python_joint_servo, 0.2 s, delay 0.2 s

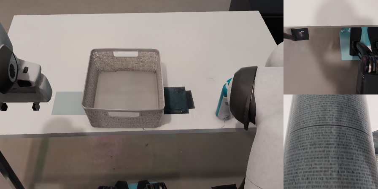R joints -7 38 -18 -109 96 112 85, 646 -375 134, 59 69 -42, -76 65 0, 65. L joints 23 -14 -16 -141 -5 127 56, 447 303 293, 0 -1 -100, 0 -100 1, 78. Camera -106 -39 948, 67 0 -74, 0 -100 0
right.servo_j([-0.115, 0.661, -0.322, -1.896, 1.674, 1.953, 1.481])
right.gripper.move(0.065)
left.servo_j([0.404, -0.241, -0.278, -2.459, -0.091, 2.225, 0.976])
left.gripper.move(0.078)

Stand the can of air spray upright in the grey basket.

right.servo_j([-0.114, 0.620, -0.324, -1.906, 1.645, 1.953, 1.510])
right.gripper.move(0.060)
